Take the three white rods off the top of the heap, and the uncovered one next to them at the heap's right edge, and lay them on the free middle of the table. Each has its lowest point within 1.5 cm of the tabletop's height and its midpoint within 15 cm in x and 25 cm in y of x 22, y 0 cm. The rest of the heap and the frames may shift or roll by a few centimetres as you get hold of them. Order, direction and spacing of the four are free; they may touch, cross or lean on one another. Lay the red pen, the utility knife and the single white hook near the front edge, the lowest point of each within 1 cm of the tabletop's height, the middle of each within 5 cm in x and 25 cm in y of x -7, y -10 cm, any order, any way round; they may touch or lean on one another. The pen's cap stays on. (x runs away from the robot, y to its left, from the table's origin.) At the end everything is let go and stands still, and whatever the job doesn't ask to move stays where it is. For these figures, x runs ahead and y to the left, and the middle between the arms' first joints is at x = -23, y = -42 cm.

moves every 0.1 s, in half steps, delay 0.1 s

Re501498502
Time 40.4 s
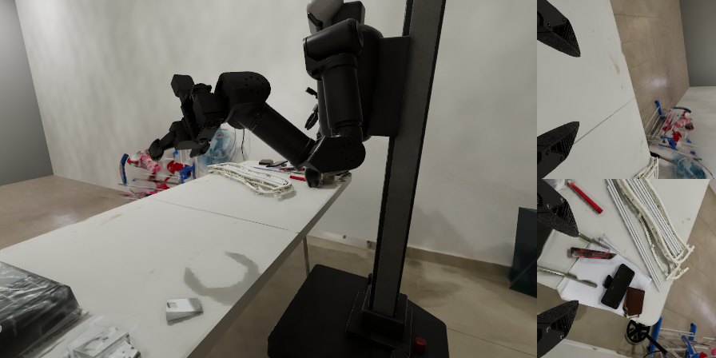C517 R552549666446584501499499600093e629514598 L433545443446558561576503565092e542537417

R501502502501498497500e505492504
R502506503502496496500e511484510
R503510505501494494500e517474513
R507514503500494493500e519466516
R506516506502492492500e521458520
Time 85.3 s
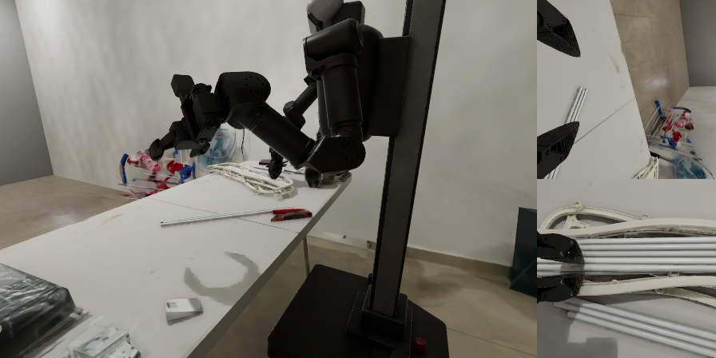C517 R506598581482597484570524567013e575476620 L433545443446558561576503565092e542537417

R506504501
R507504500
R506504501
R506504501
R507504500
R507504500
R506504501501500497488
R506506501501500497488
R508506502501502497492
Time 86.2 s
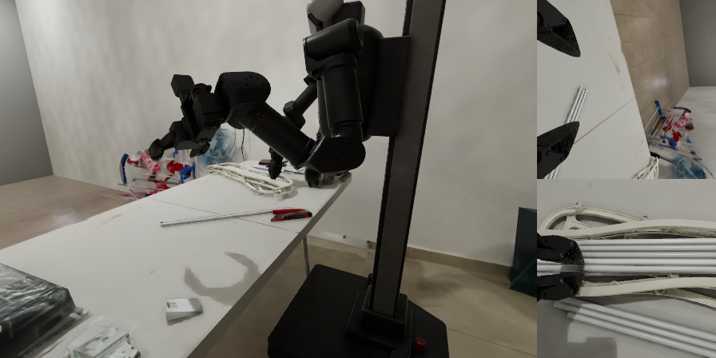C517 R506598581482597484570524568010e574476620 L433545443446558561576503565092e542537417

R508506502501502497492
R508506502499500498492
R508506502
R508506502
R508506502
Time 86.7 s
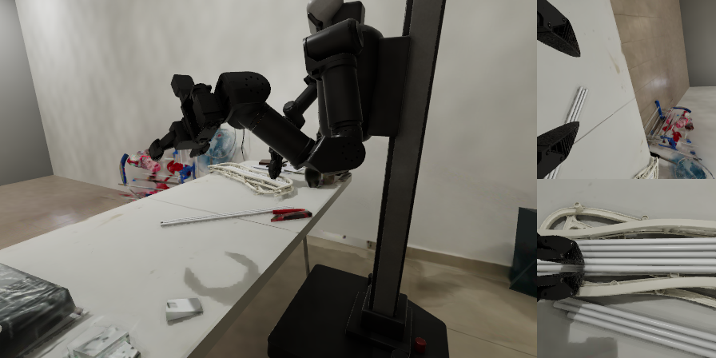C517 R506598581483597484570524567010e575476620 L433545443446558561576503565092e542537417

R508506502
R508506502
R508500502
R508494502
R506492501503500501492
R503490501505500504492
R499490503505500504492
R498490504505500504492
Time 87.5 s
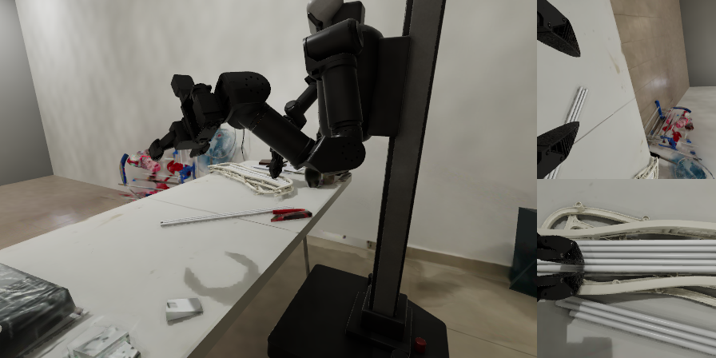C517 R507597581481597486570523568010e575476620 L433545443446558561576503565092e542537417

R484492517
R478494525
R467492534
R465488535
R472474524
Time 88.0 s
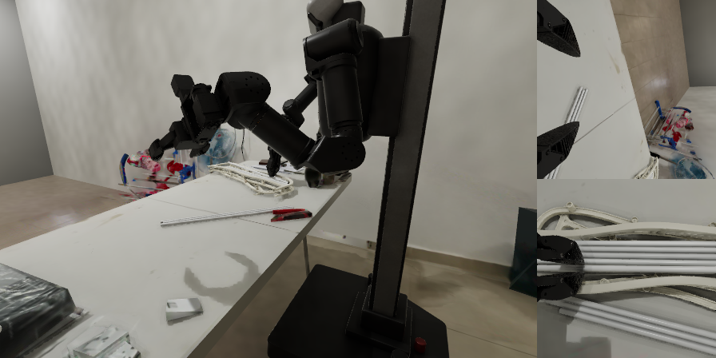C517 R502596587481597487569523569010e575474620 L433545443446558561576503565092e542537417

R482460516
R488446507
R493440504
R494460501
R496484500
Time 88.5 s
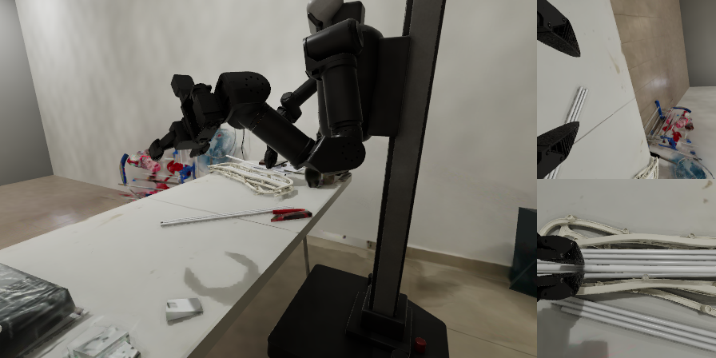C517 R499585589480597488569523568010e576470621 L433545443446558561576503565092e542537417

hold
hold
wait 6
R495500491500496500492e492502498
R478500464499482503492e470506490
R458502425498464504492e440512478
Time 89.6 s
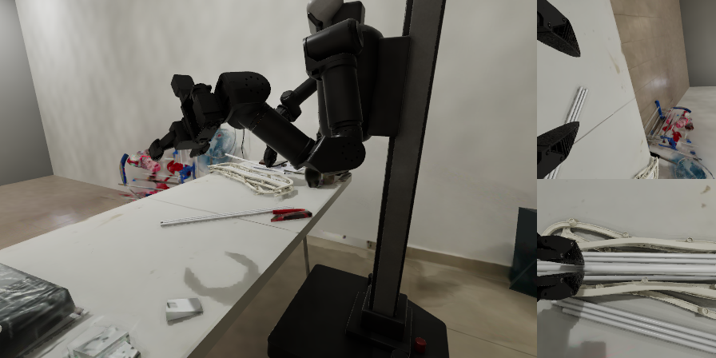C517 R498585586480597486565523572010e572471619 L433545443446558561576503565092e542537417

R448502384495450503492e413518464
R447504352495438503492e398526448
R459504326492432502492e391532433
R476502308488430500492e393538418
R496498306487432498492e401540408
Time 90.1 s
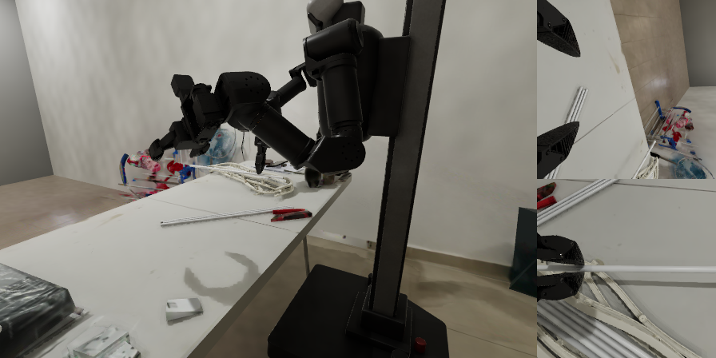C517 R488585547491596472516529594010e551476606 L433545443446558561576503565092e542537417

R512494312486438497492e414540402
R525490330485444495492e431536402
R532488356487454494492e447532413
R529488393491468496492e464524430
R519492435493482497492e481514458
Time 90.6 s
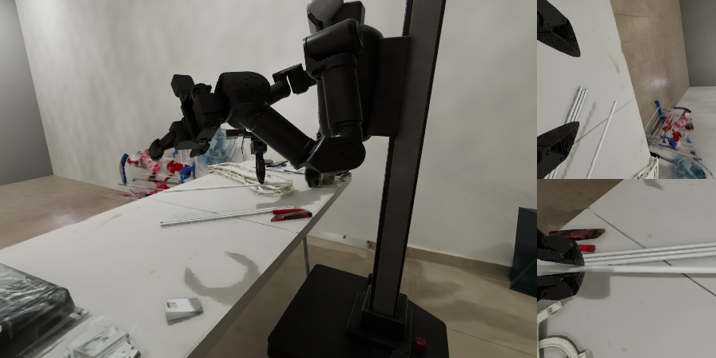C517 R494583510510592462476539589009e534484586 L433545443446558561576503565092e542537417

R506498475497492499492e491506482
R499502494
hold
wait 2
R498514497e501510494
R493546497e501532483
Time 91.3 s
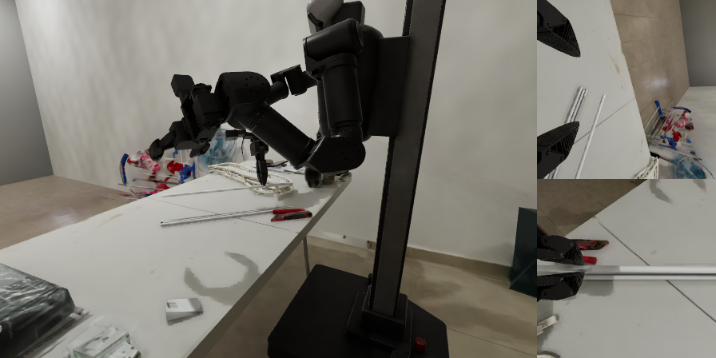C517 R495583505512591462471540587009e532488580 L433545443446558561576503565092e542537417

R496582498e506556471
R505602497e510568463
R513596494e514564466
R514566496e510542475
R510526496e505518490
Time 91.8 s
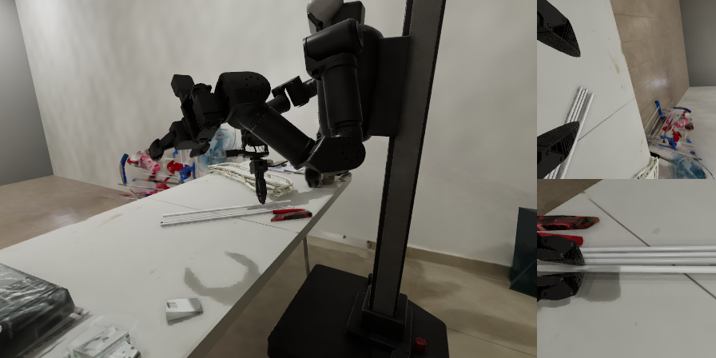C517 R495603505512592462471540587009e533498574 L433545443446558561576503565092e542537417

R502506499
hold
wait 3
R500498500502500499514
R500498500500500500510
R500494500500500500508
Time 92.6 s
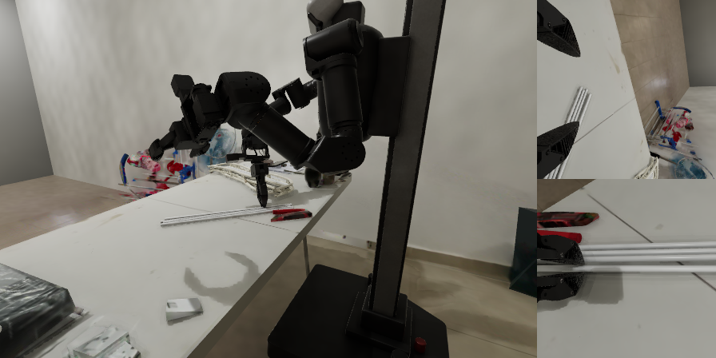C517 R496605504513591462471541587017e534500573 L433545443446558561576503565092e542537417

R501492502
R498470501
R498450501
R494418501e505480535
R496396500e505472539
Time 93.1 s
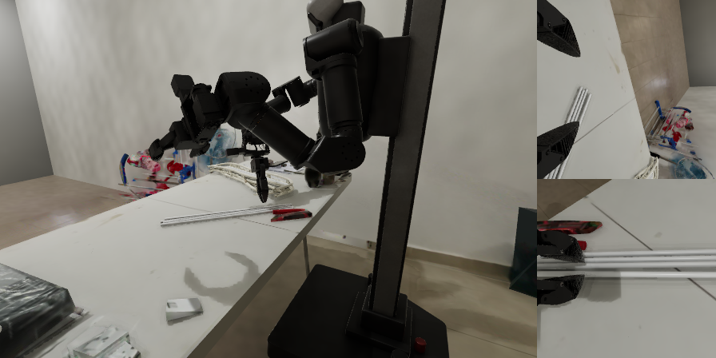C517 R496597505513592462471540587018e534497576 L433545443446558561576503565092e542537417

R492384495
R494384499
R495432503
R495478503
R502500503
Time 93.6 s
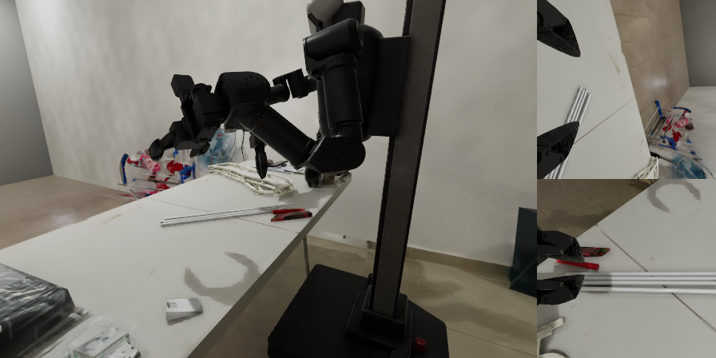C517 R495575504513591461471541587018e534489583 L433545443446558561576503565092e542537417

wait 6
L495502491500496500500e500500500
L484512470502484499500e501502502
L471526438504468495500e501502506
L468540405505456492500e502504508
L470554378505446490500e503504512
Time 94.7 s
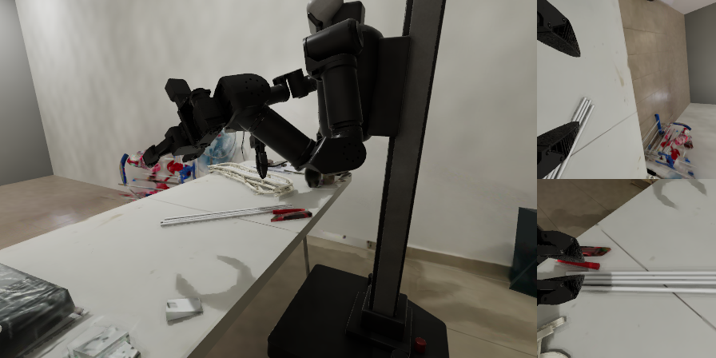C517 R496575504513591462471540587018e534489583 L428548434438558552564501577092e543537418

L483572358505438485500e504506514
L504588345503432482500e507506515
L529600341501430478500e507506515
L559608347500432474500e507506515
L582610363501438471500e505506516
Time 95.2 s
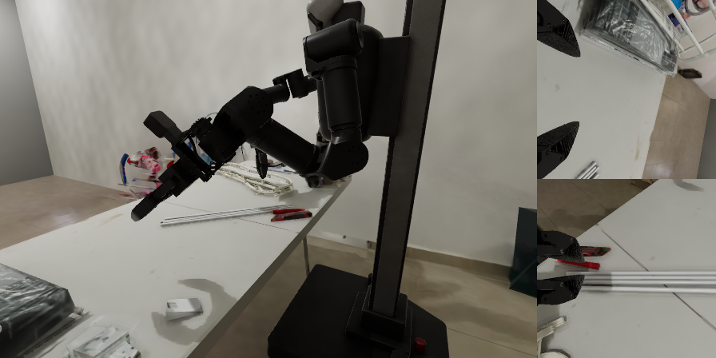C517 R496575504513591462471540587018e534489583 L429570395428569511509494599092e544538421

L598604384500444469500e504506514
L602594410500452469500e503504512
L594576435500462474500e502504511
L576556456502472480500e501502509
L547534478502484487500e500502504
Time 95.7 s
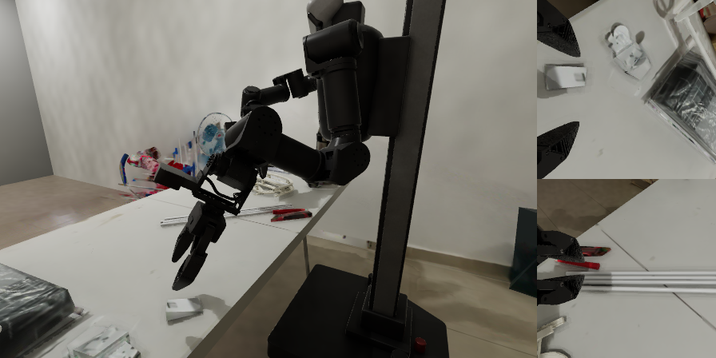C517 R496575504513591462471540587018e534489583 L455595369452586481463500593092e546539424

L518514491501494494500e498500501
L503504501
hold
hold
hold
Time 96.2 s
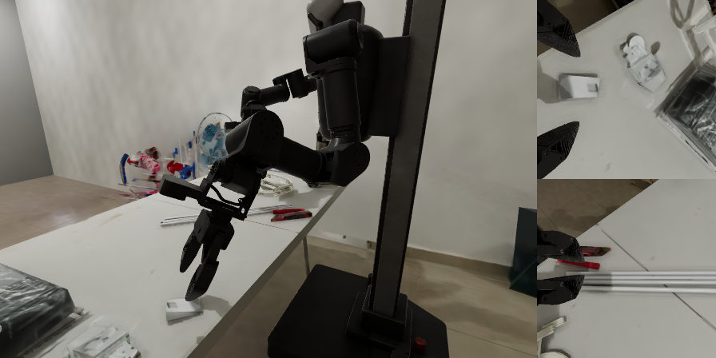C517 R496575504513591462471540587018e534489583 L457596368455587481461500592092e545540425

L498510497498494501463
L498522492498488501463
L497528499502492499468
L498522501502496499483
L501516497
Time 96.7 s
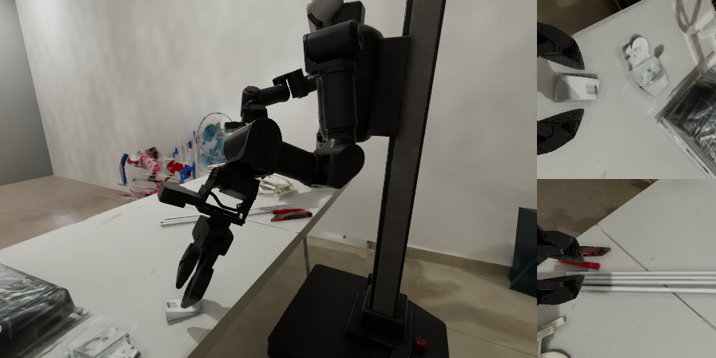C517 R496575504513591462471540587018e534489583 L457600367456587478456500590058e543541428

L502512499
L503510501
L500510500
L500512500
L501512502
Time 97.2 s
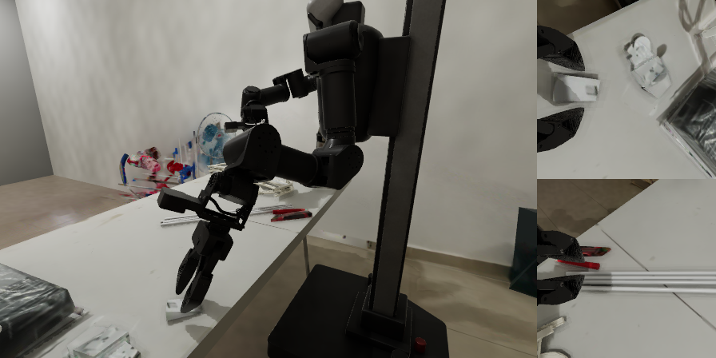C517 R496575504513591462471540587018e534489583 L457603366456587477456501590056e543541429

L501512502
L501510502
L503506501
hold
hold
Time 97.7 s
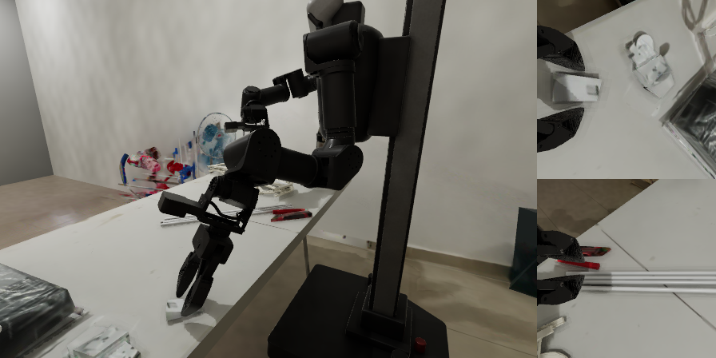C517 R496575504513591462471540587018e534489583 L457604367456587478456501590056e543541429

hold
L500502500500498500460
L500504500500498500460
L498502501501500502460
L500502500500500500463
L503502501500500500463
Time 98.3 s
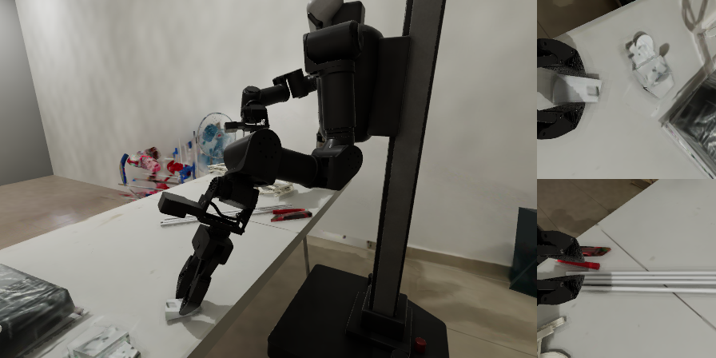C517 R496575504513591462471540587018e534489583 L456605366455587477455500589038e543541429

L503502501500500500463
L503486501
L503472501
L495444496
L492426495
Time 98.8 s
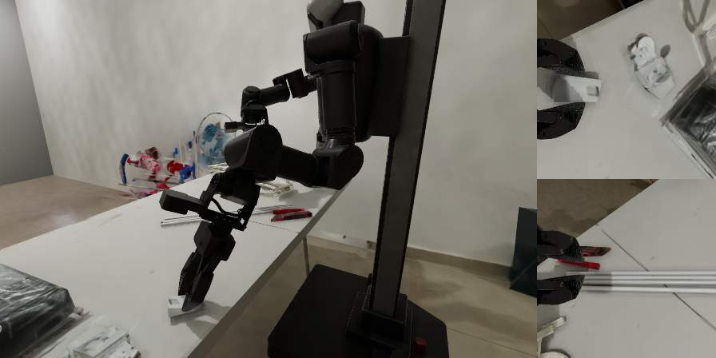C517 R496575504513591462471540587018e534489583 L458600367457587478455500589038e543541428

L491446494
L492478495
L497496499
L497496499
L497496499
L497496499
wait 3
L500498507498506501490e512500497
L506494529496520500490e545496489
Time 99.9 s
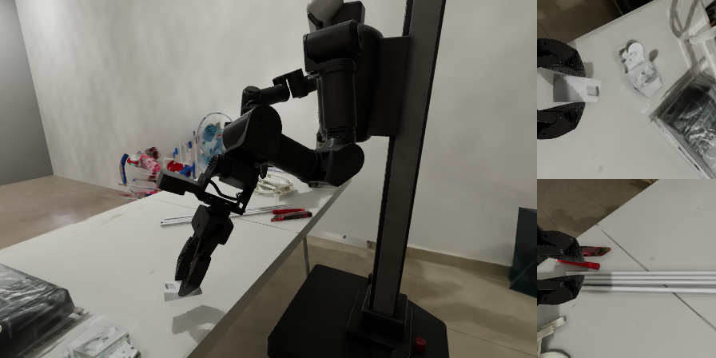C517 R496575504513591462471540587018e534489583 L457593367455586477456501590038e546539425

L521494565496534500490e582490480
L538496596496544498490e609480478
L556500611500546496490e613470478
L557502608502542496490e599466482
L546504575502526496490e567474487
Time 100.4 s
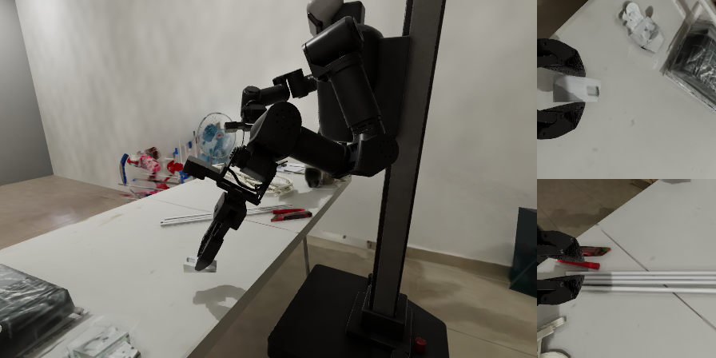C517 R496575504513591462471540587018e534489583 L465592390450586494491501600038e564536421

L523504533502510496490e527488495
L508502505
hold
hold
hold
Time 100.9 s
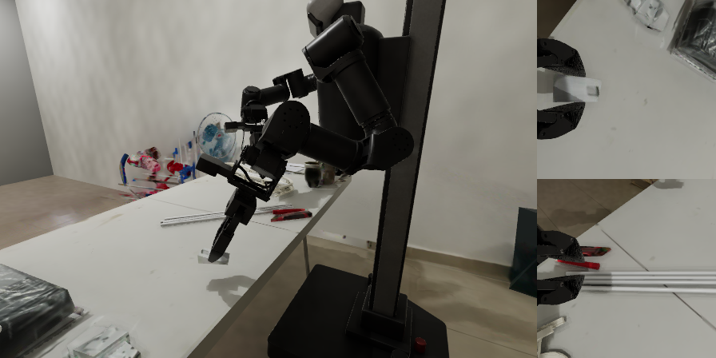C517 R496575504513591462471540587018e534489583 L468592394451587497496500600038e571533420

L502516508500502500490e508498502
L507552524e524492504
L520582537e534488505
L526572531e531488505
L518536515e515494502
L507510503
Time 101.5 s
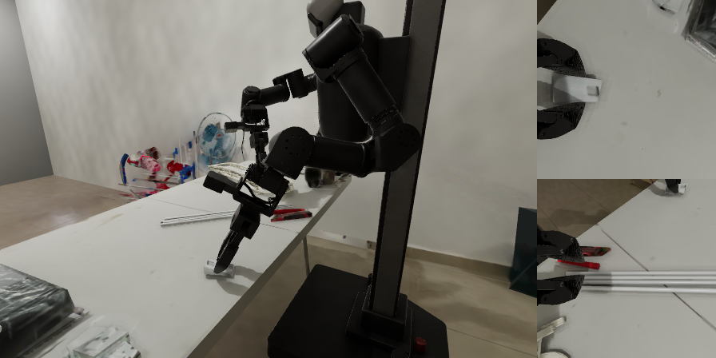C517 R496575504513591462471540587018e534489583 L470604400451587498497500600038e575531420

hold
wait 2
L502502499500498500514
L500502500500498500514
L500500500501498502512
L498498501501500502506
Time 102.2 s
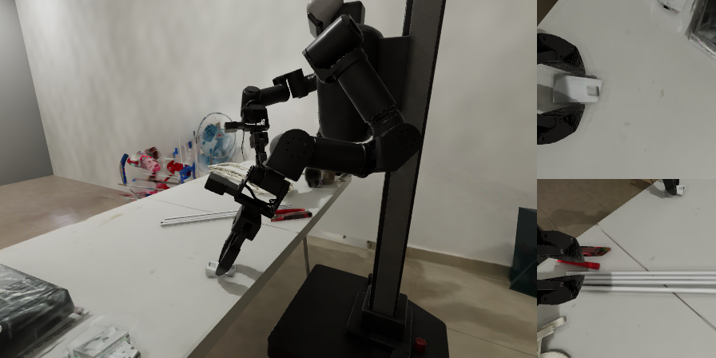C517 R496575504513591462471540587018e534489583 L470605400450587498496500600049e576531421

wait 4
L500498500
L500496500
L500472500
L500450500e500488474
L495418496e494488466
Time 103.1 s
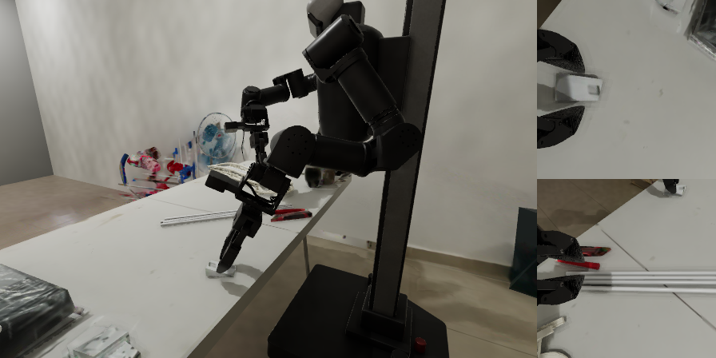C517 R496575504513591462471540587018e534489583 L470600402450587499496499600051e575531420

L500398488
L492430491
L488472496
L497498502
hold
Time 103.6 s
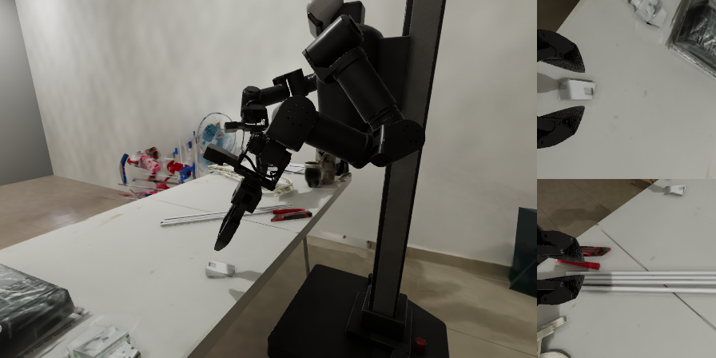C517 R496575504513591462471540587018e534489583 L470587400450587498496500600051e574530416

hold
hold
hold
hold
hold
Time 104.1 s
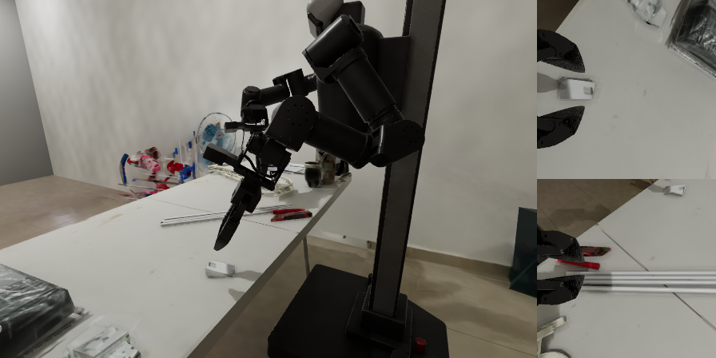C517 R496575504513591462471540587018e534489583 L470587400450587498496500600051e574530416

hold
hold
hold
hold
hold
